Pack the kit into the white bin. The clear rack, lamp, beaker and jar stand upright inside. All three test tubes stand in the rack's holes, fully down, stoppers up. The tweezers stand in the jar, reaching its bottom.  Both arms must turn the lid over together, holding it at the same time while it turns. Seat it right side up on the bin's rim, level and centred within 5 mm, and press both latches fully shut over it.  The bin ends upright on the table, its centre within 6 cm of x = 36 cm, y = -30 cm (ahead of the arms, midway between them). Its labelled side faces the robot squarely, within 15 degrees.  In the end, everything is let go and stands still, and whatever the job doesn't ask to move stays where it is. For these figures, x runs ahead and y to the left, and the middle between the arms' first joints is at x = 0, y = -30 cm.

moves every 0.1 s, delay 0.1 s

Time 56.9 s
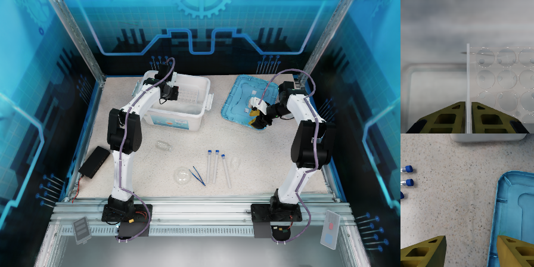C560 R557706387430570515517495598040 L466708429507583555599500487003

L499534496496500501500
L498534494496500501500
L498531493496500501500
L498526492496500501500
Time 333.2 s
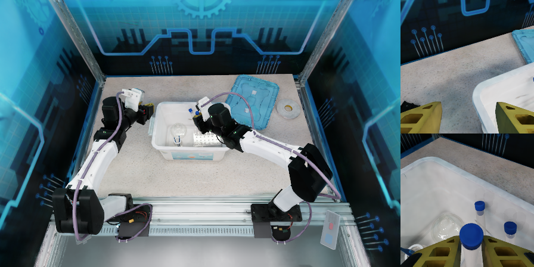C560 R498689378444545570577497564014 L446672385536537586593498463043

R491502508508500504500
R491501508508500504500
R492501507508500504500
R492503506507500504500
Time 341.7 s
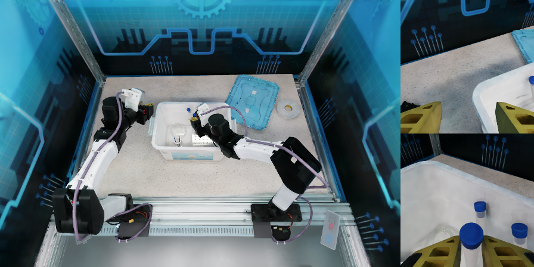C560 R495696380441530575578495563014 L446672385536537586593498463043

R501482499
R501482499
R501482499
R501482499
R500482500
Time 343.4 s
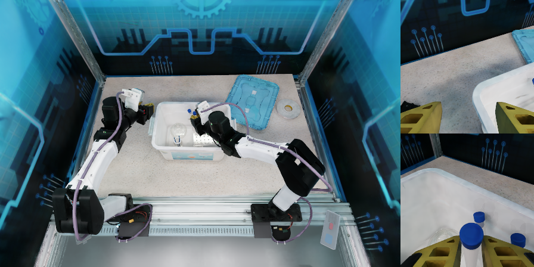C560 R495692380441530575578495563014 L446672385536537586593498463043

hold
R501502500
hold
R500502500
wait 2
R500502500
R502498498497500497500
R504494496495500495500
R505484496495500495500
R506477496496501496500
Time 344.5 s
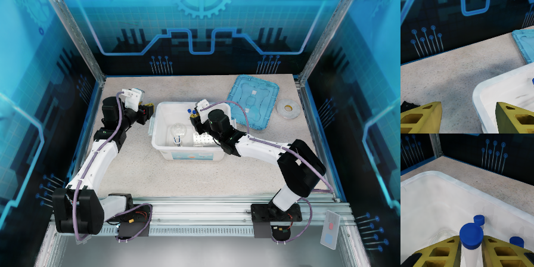C560 R495689380441531575578495563014 L446672385536537586593498463043

R508476496496501496500
R510479496495502495500
R516478496495503495500
R521476497495504495500
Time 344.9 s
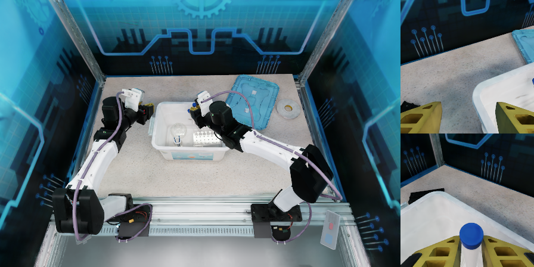C560 R495676380441530575578495563014 L446672385536537586593498463043

R534472497495506495500
R545468499496508496500
R557471500496510496500
R561475499495510496500
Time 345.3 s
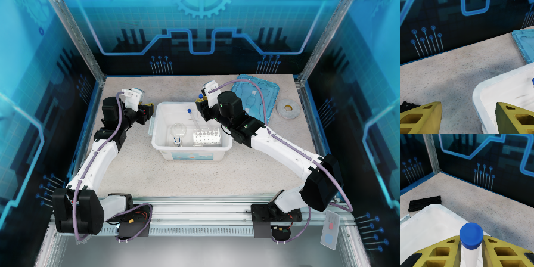C560 R504661379445529578581495559014 L446672385536537586593498463043

R557488498494509496500
R551498499494508496500
R545506498494506496500
R528512498494502496500
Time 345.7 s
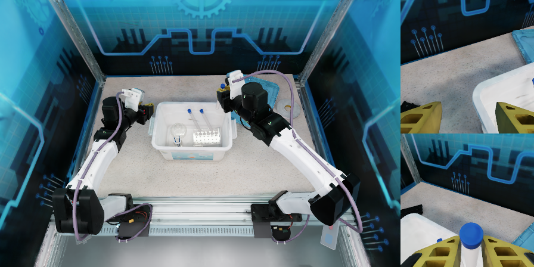C560 R523650380455527585588495548014 L446672385536537586593498463043

R528512498494503496500
R531513499495504497500
R531513500495504497500
R527513499496504498500
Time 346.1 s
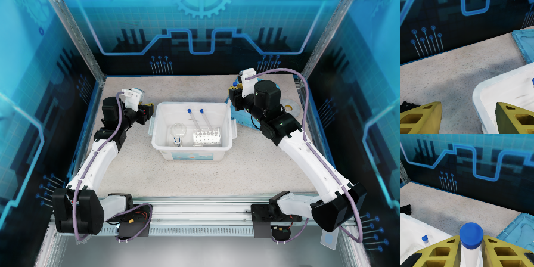C560 R533648380461528588591495541014 L446672385536537586593498463043

R519519498495503498500
R516526499494502497500
R517531500492502497500
R516532500492502497500
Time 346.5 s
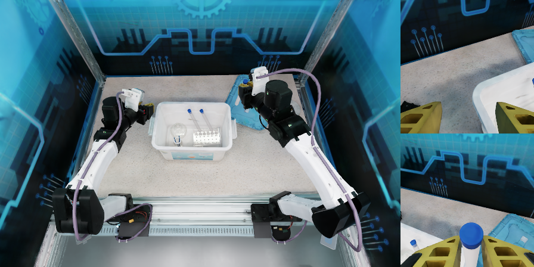C560 R540646380466525591593495536014 L446672385536537586593498463043

R515532499492501497500
R513532498492501497500
R512532498493500497500
R509530498493500497500
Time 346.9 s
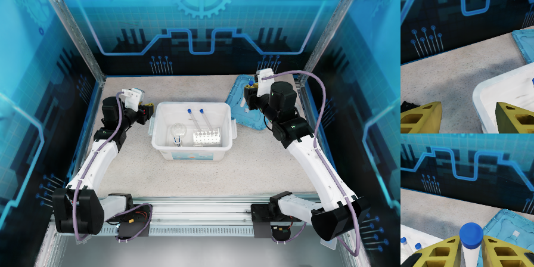C560 R546648380470527592594495533014 L446672385536537586593498463043

R508529498493500498500
R507527499493500498500
R507528499493500498500
R507528499493501498500
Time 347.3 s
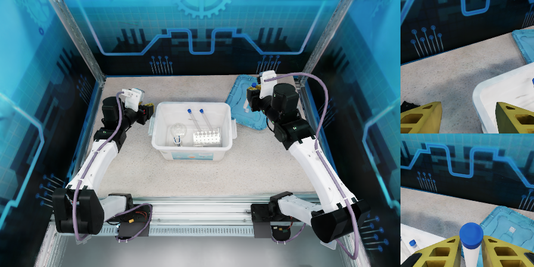C560 R548650380472528592595494531014 L446672385536537586593498463043

R506528499493500498500
R504525499493500498500
R503524499494500498500
R501523498494499498500
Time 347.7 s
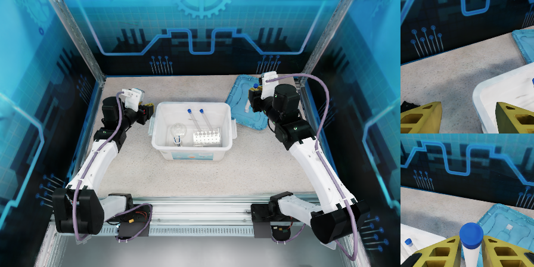C560 R550651380473529592595494530014 L446672385536537586593498463043

R501523498494499498500
R501523499494499499500
R501523499494499499500
R500520499494499499500
R500512499496499499500
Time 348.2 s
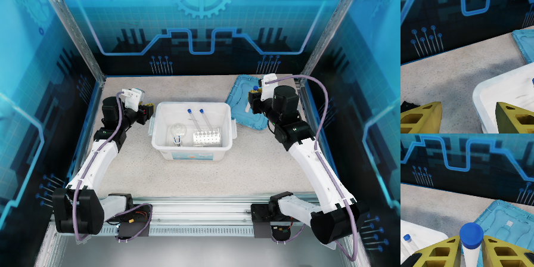C560 R550655380473532591595494530014 L446672385536537586593498463043

R499507500
R500505500
R500504501
R500503501
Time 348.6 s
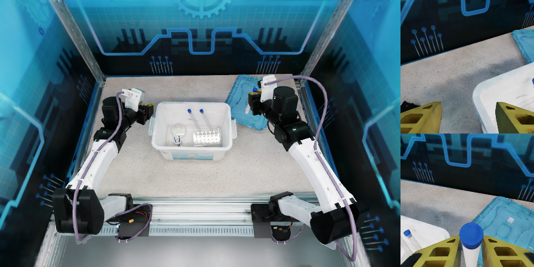C560 R550656380473533590595495531014 L446672385536537586593498463043

R500502501
R500502501
R500502501
hold
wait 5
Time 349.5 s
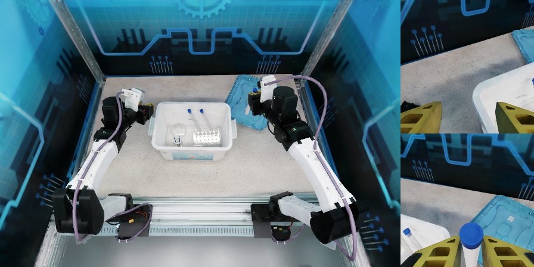C560 R550657380473534590595495531014 L446672385536537586593498463043

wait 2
R485486501501499500500
R469473502501498500500
R458467502502495501500
R457461501505495503500
R463467500505496503500
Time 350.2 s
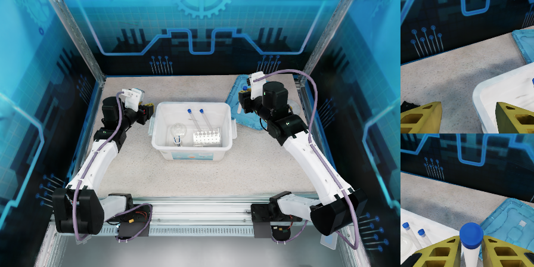C560 R540654381466536587592493539014 L446672385536537586593498463043

R473475500503499503500
R470480501504498504500
R467481501505497505500
R459480502506496506500
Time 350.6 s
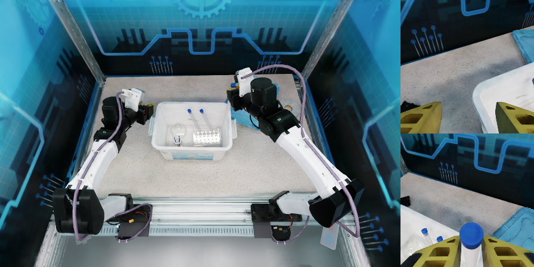C560 R529652381460535584589493545014 L446672385536537586593498463043

R466475504508497507500
R466474504510497509500
R465476504512497511500
R457480504512495512500
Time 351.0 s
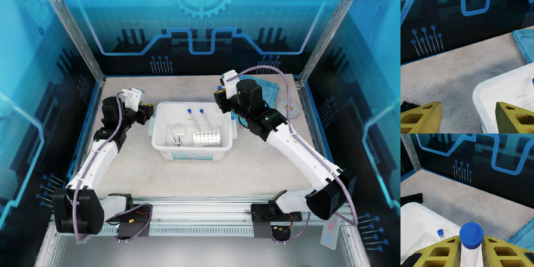C560 R517653380453534581585493552014 L446672385536537586593498463043

R468485504509497510500
R473500504506498508500
R474508502504498506500
R468516500503496506500
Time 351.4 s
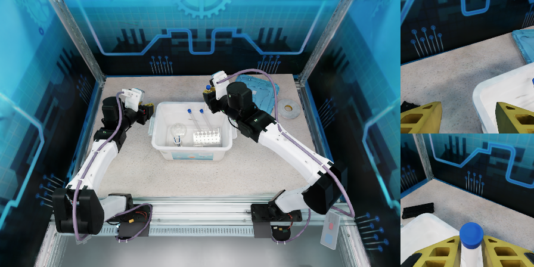C560 R508654381446527580582494557014 L446672385536537586593498463043

R473511500502497505500
R479514500502498504500
R482516499501498504500
R481524498500498503500
